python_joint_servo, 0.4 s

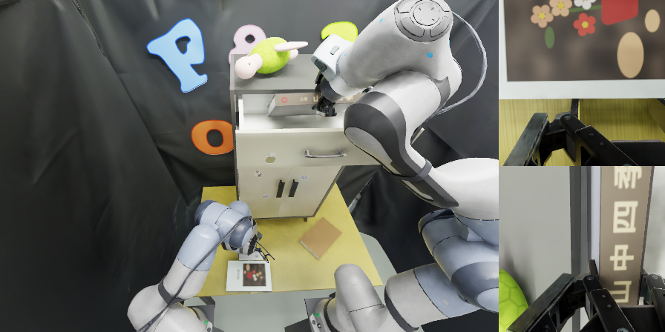R joints 97 -34 -33 -81 -58 85 -51, 479 -173 1023, 71 0 -71, -71 -3 -71, 38. L joints -32 56 -5 -122 -15 165 -17, 325 34 20, -27 1 -96, 5 100 0, 74. Camera -55 67 1309, 68 -4 -73, -6 -100 1
right.servo_j([1.696, -0.602, -0.584, -1.405, -1.010, 1.485, -0.889])
right.gripper.move(0.038)
left.servo_j([-0.554, 0.984, -0.089, -2.130, -0.266, 2.880, -0.299])
left.gripper.move(0.074)

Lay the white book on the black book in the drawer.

right.servo_j([1.683, -0.613, -0.566, -1.422, -1.018, 1.484, -0.851])
right.gripper.move(0.000)
left.servo_j([-0.540, 0.970, -0.125, -2.212, -0.283, 2.931, -0.304])
